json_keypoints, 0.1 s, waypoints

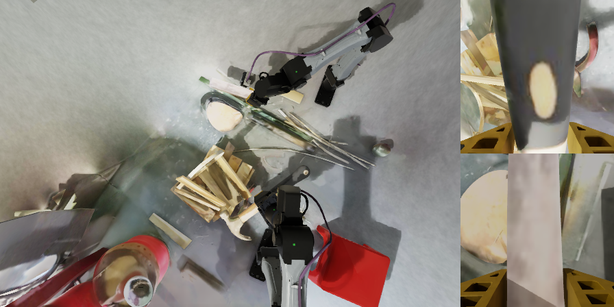R 309 -165 130, 60 8 -80, 10 -100 -3, 35. L 117 211 232, 32 -19 -93, -77 51 -37, 35. Camera 233 219 1007, 6 -15 -99, -92 -39 0
{"right": {"points": [237.4, -174.6, 225.9, 306.2, -137.7, 130.7, 311.5, -192.5, 129.3]}, "left": {"points": [78.1, 233.4, 343.2, 95.5, 225.0, 221.7, 137.7, 197.0, 241.9]}}

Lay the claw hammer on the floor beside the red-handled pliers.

{"right": {"points": [262.2, -78.6, 198.4, 340.3, -68.6, 107.3, 339.8, -88.6, 106.9]}, "left": {"points": [98.5, 307.8, 269.5, 102.7, 307.6, 149.2, 120.6, 299.0, 151.5]}}
